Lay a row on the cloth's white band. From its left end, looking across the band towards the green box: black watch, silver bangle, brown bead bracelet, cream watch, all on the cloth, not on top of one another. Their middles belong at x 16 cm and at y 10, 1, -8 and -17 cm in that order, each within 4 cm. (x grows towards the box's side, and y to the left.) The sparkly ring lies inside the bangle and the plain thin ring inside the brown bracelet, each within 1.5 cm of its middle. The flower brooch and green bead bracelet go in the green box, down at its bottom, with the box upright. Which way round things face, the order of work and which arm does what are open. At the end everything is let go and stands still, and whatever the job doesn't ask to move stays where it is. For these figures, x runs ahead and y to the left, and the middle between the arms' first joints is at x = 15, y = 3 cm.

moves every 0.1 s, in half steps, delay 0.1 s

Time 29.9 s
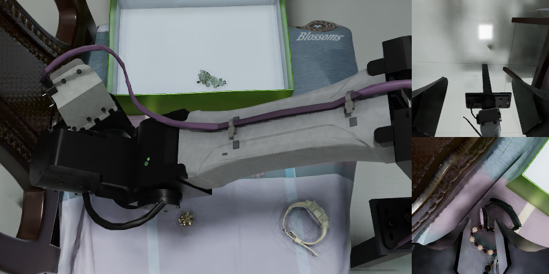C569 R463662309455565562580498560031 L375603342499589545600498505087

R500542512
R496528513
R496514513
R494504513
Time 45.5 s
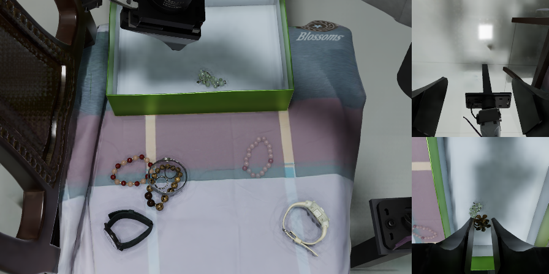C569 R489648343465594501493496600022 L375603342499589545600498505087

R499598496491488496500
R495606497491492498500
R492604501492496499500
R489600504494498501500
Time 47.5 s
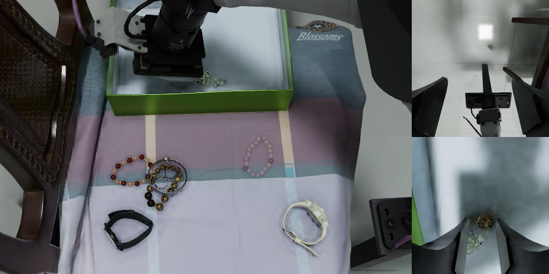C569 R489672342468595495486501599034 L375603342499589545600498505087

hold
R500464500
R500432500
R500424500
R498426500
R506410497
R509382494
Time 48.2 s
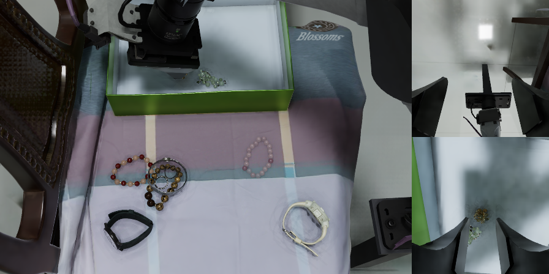C569 R488666343468595495486501599034 L375603342499589545600498505087

R502362469500492502540
R505364440500486500540
R511414384497472496525
R505448338498458498500
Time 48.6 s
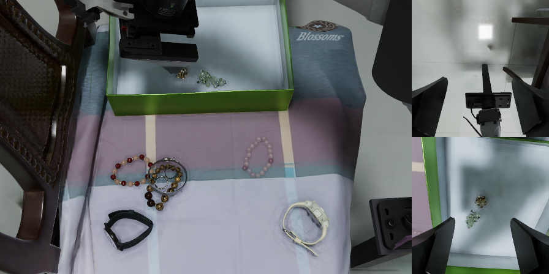C569 R486652340468594494483501599074 L375603342499589545600498505087

R500474313500450500500
R493488318501450504500
R486496354503456508500
R481498388504462511500
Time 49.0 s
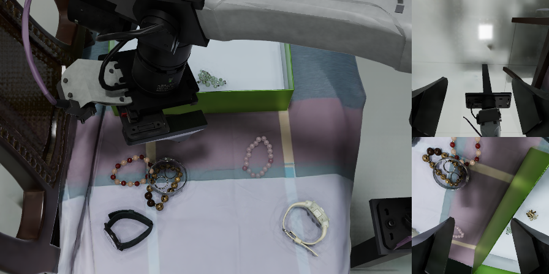C569 R487655309477596483458506590074 L375603342499589545600498505087

R483504428505476515500
R486508456505486515500
R486514478503494516500
R482516491503496516500
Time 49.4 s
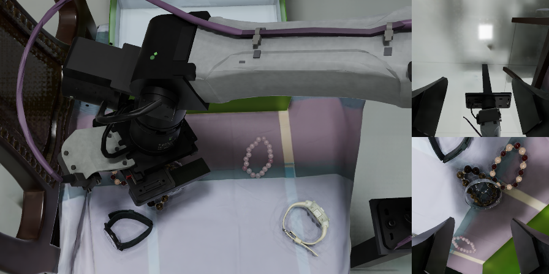C569 R487662300479596481449506586074 L375603342499589545600498505087

R480516493503498516500
R482518493503498514500
R484504493502498512500
R484492493502498510500
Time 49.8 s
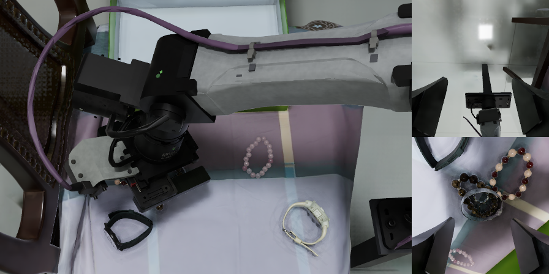C569 R487668300476595481449504586074 L375603342499589545600498505087

R486484492502498510500
R490484492501498506500
R494486491
R496484491
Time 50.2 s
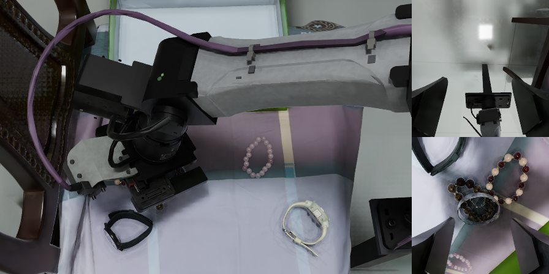C569 R485669300474595482449502586074 L375603342499589545600498505087

R496484491
R497486492
R497486496
R498486500
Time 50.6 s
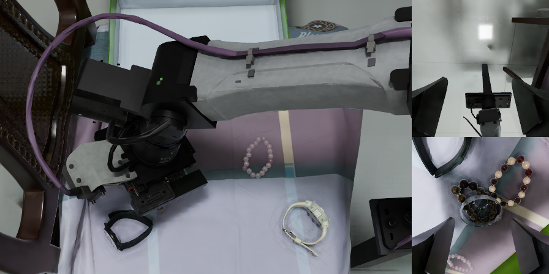C569 R485669299474595482448502585074 L375603342499589545600498505087

R498486500
R498488500
R500492500
hold
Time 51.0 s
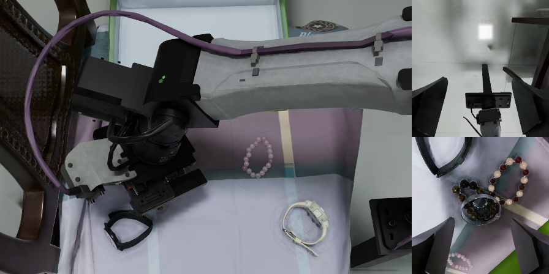C569 R485667299473594482448501585074 L375603342499589545600498505087

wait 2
R500506498
R499510496
R501520496
R501530496
R502540498
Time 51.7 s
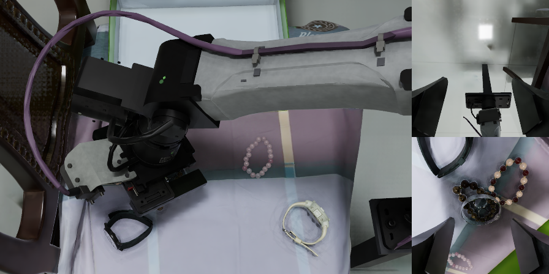C569 R485667299472594482447501585074 L375603342499589545600498505087

R500544498
R496542499
R496542499
R498538500
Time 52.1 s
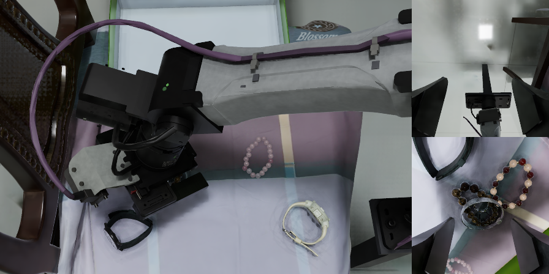C569 R485670299471594482447500585074 L375603342499589545600498505087

R502536500
R502534500
R504534499
R506534499
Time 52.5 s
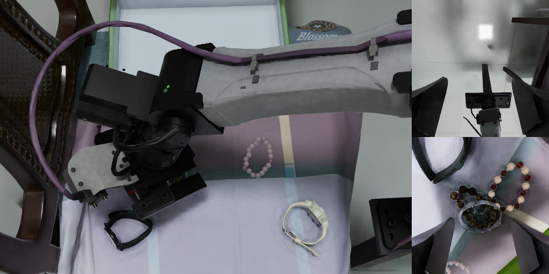C569 R484670299470594482447499585074 L375603342499589545600498505087

R506534499
R506532499
R504528499
R504520499
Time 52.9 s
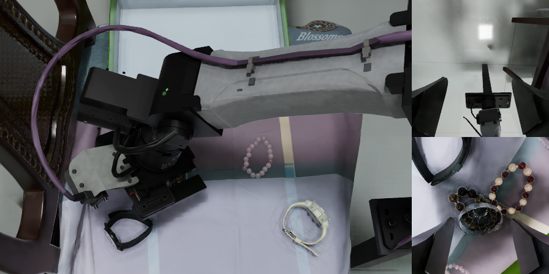C569 R484672299471594482448500585074 L375603342499589545600498505087

R502508500
R502504500
R502504500
R502504500
hold
R502504500
R502504500
R502504500
R502504500
R502504500
hold
R502502500
R502500500
R502500500502498500494
R502500500500498500494
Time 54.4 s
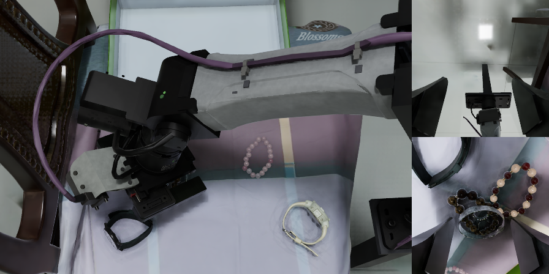C569 R485674299472594482448501585073 L375603342499589545600498505087

R502500500500498500488
R504500499500498498488
R506500499500498498488
R506500497500498498488
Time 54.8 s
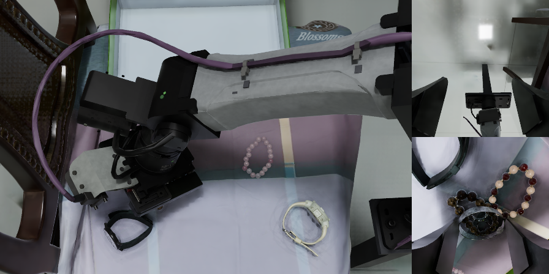C569 R484674299471594482448500585059 L375603342499589545600498505087

R506500497500500498488
R506500497500500498494
R506500497500500498494
R506488497500500498494
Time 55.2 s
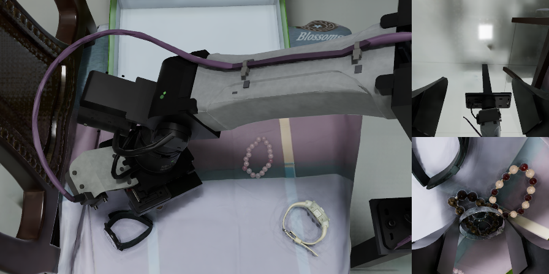C569 R484674299471594482448500585058 L375603342499589545600498505087

R504476497500500498504
R502458498
R502440500
R498442500
R489446504501500506500
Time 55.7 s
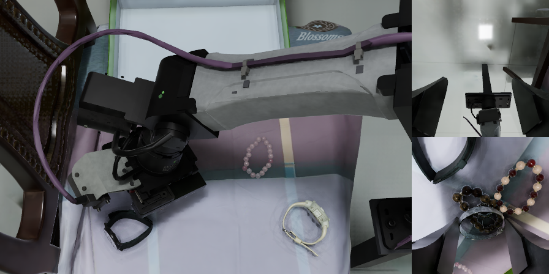C569 R486673298475595481448503585058 L375603342499589545600498505087

R485452505502500510500
R481454506502500512500
R479454506502500512500
R477454506503500514500
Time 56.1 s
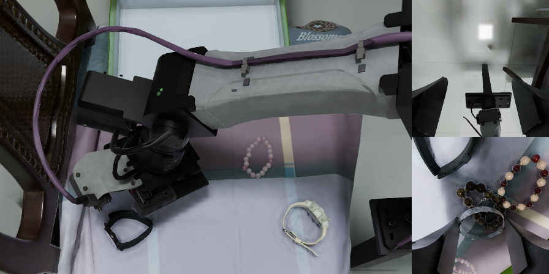C569 R487672298477596481448505585058 L375603342499589545600498505087

R479456506503500514500
R485464505502500512500
R489474504501500508500
R492486503
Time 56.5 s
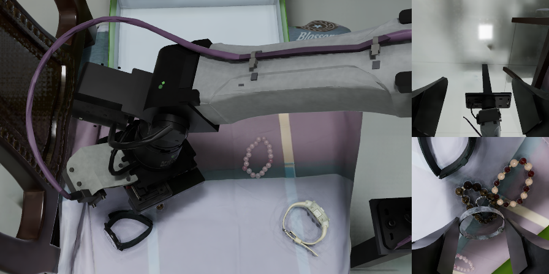C569 R485667298472594482448501585058 L375603342499589545600498505087

hold
R502504502
R502504502
R502504502
R502504502
R502504502
R502504502
R502504500
R502504500
R502504500
R517504468500484500500
R532504433500466498500
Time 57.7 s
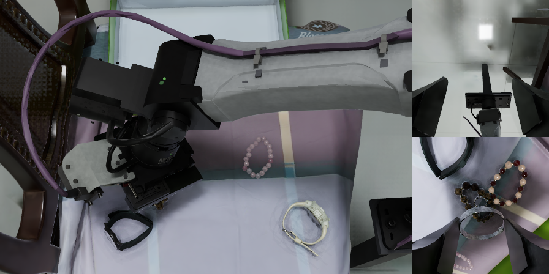C569 R484666298472594482447500585058 L375603342499589545600498505087

R549504400500450498500
R553500378500438500500
R542510405498450502500
R530524440498464502500
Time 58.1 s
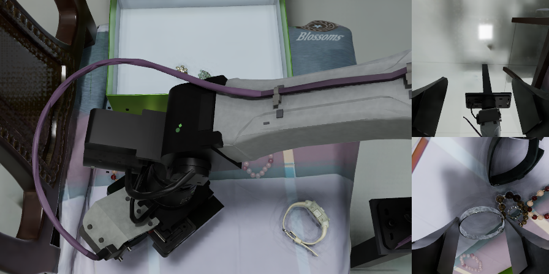C569 R492666281479595475426501567058 L375603342499589545600498505087

R516536475500482500500
R505540493500492502500
R496536499
R495534497
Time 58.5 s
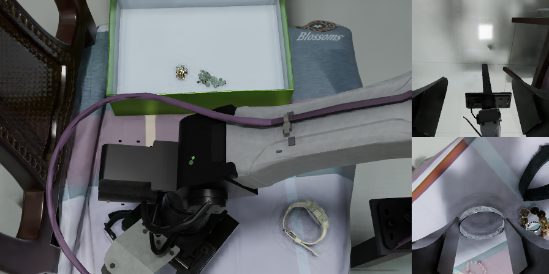C569 R495670279481594473421502561058 L375603342499589545600498505087

R497528496
R500524498
R502524498500498498514
R502522498500498498509
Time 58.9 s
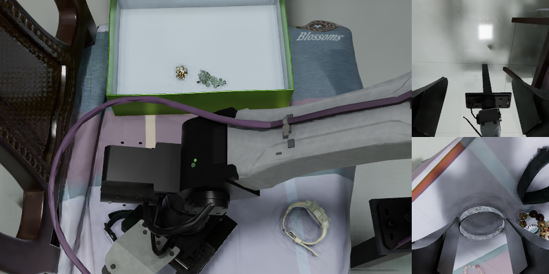C569 R494670279480594473421500561059 L375603342499589545600498505087

R504522497500500498506
R504522497
R504522497
R502516498
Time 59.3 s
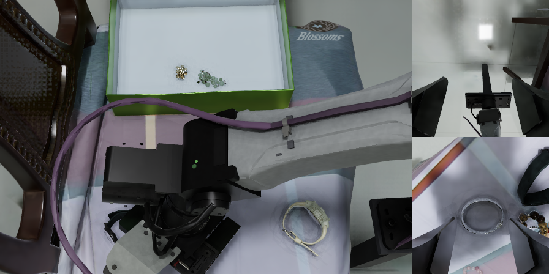C569 R494671279479594473421500561067 L375603342499589545600498505087

R502514498
R504512497
R506510497
R504506497
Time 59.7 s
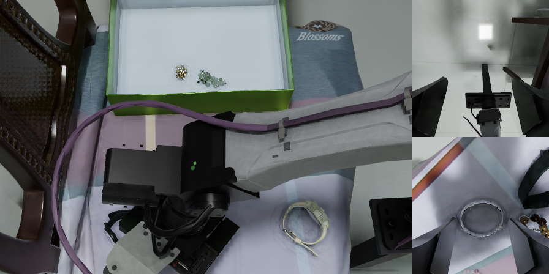C569 R494673279480594473421500561067 L375603342499589545600498505087

hold
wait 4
R500474500
R500450500
R498442500
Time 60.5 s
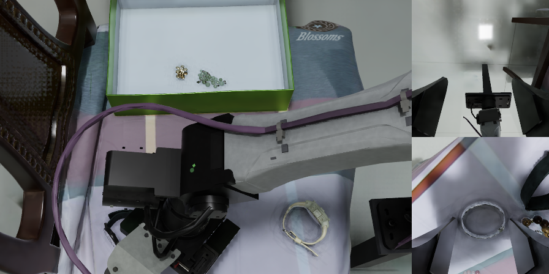C569 R494673278481594473420501561067 L375603342499589545600498505087

R494436501
R478446522504494501494
R460456546510486498494
R446468563511480496488
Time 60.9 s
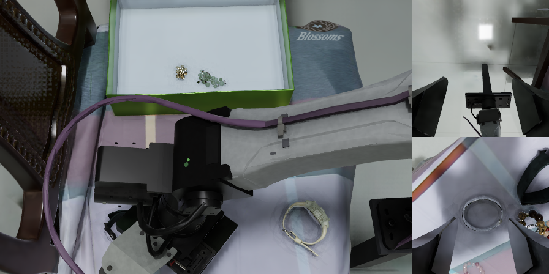C569 R492668278481594473420501560064 L375603342499589545600498505087

R453492576514478489488
R484514566514482487488
R501520551512488490488
R510508533511492492488
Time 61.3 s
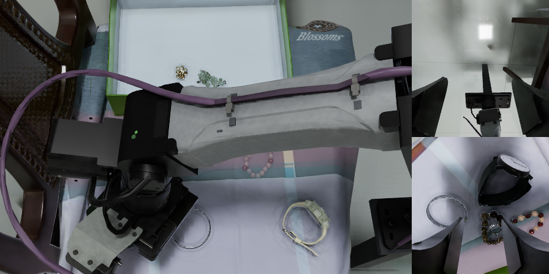C569 R483669285485595474415501553047 L375603342499589545600498505087

R507498527509494496488
R507492527509496496488
R505490526508498499488
R505490526508500497490
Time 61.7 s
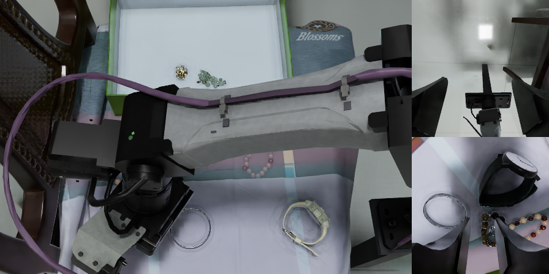C569 R484670286487596474414501550027 L375603342499589545600498505087

R505490526508500497494
R502490524508500499500
R501492518
R501496508
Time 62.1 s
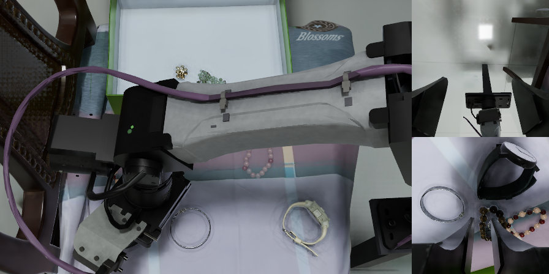C569 R484669289488597477414501550021 L375603342499589545600498505087

hold
R498496498
R496496499
R496498499
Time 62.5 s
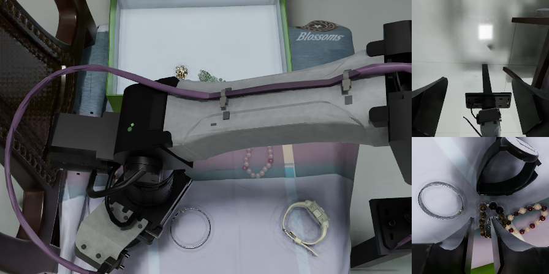C569 R485669289488597478413501550021 L375603342499589545600498505087

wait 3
R502504500
R507508503
R507514503
R506522501
R504528501
R504530501
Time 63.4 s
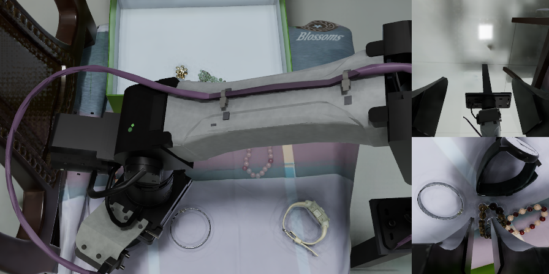C569 R485670289488597478413501550021 L375603342499589545600498505087

R502530502
R504530501
R502526502
R504522501
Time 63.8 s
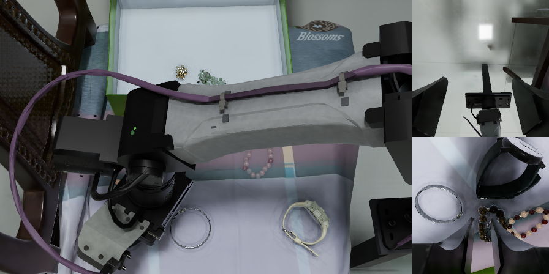C569 R485671289488597478413500550021 L375603342499589545600498505087

R506522501
R506522501
R506522501498500498494
R504518501498500498494
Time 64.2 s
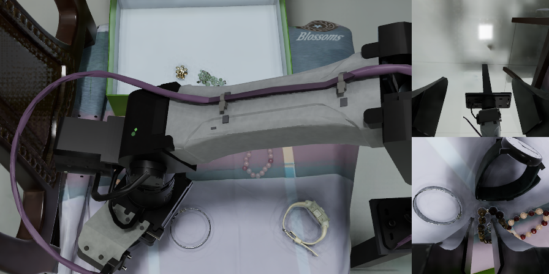C569 R484672289487597478413500550020 L375603342499589545600498505087

R502512502498500498489
R502506500498500498491
R502502498498500500493
R501502496498500500494
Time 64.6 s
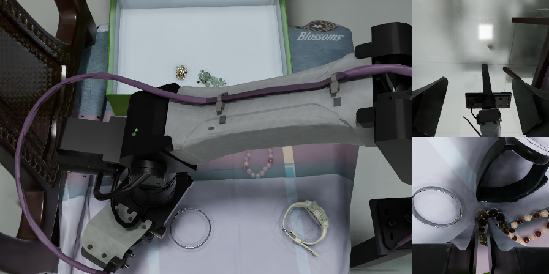C569 R485674290488597478413501550010 L375603342499589545600498505087

R502502498498500500495
R502502498498500500495
R505498503498500500504
R508494509
R510484510
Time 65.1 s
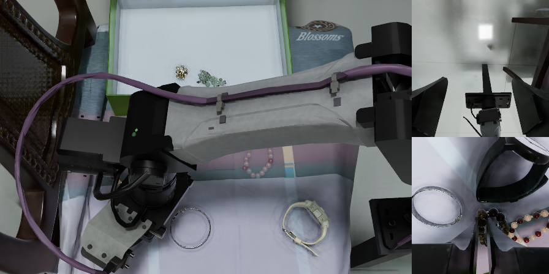C569 R485674290488597478413501550010 L375603342499589545600498505087

R510474512
R510458510
R510440508
R509442502
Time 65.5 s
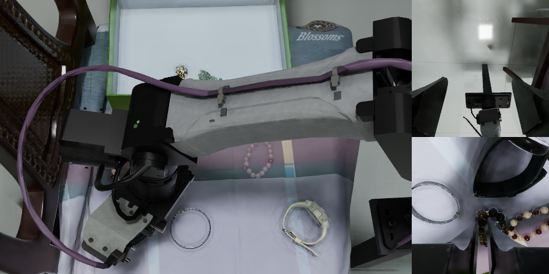C569 R486674291488597477414502550010 L375603342499589545600498505087

R504442501
R496442501
R492442501503500506500
R490444502503500508500
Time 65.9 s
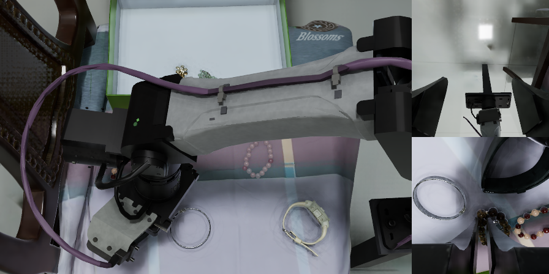C569 R488674291492597477414505550010 L375603342499589545600498505087

R488444502503500508500
R492454501503500508500
R496464501503500506500
R500482500
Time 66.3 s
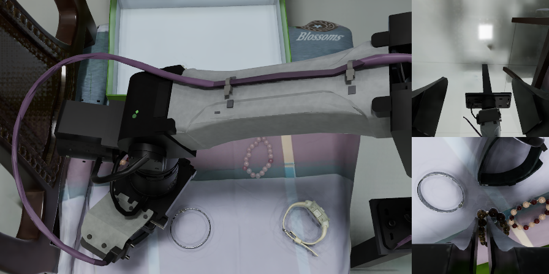C569 R486668291489597477413502550010 L375603342499589545600498505087

R500496502
R500504502
R498504502
R498504500
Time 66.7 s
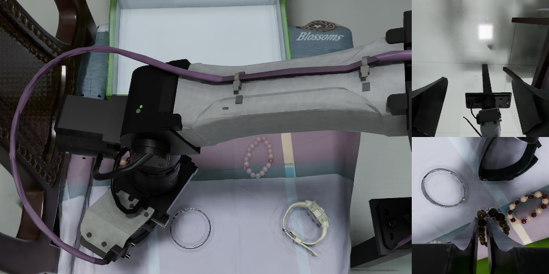C569 R487666292488597477413501550010 L375603342499589545600498505087

R498504500
R498504502
R498504502
R498504500
R498504498
R498504498
R524504487498486500500
R552504474498470500500
